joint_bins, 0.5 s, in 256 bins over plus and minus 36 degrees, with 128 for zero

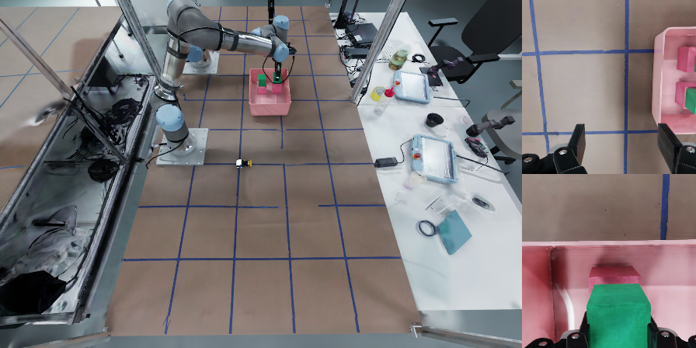R joints 119 -59 83 -115 -91 29, 528 72 118, 0 0 -100, 0 -100 0, 45. L joints -86 -87 -94 -87 90 5, 485 277 335, 0 0 -100, 0 -100 0, 65. Camera 429 -1117 1012, 0 49 -87, 100 0 0

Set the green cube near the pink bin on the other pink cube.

128 130 130 124 128 128 191 128 128 128 128 128 128 191
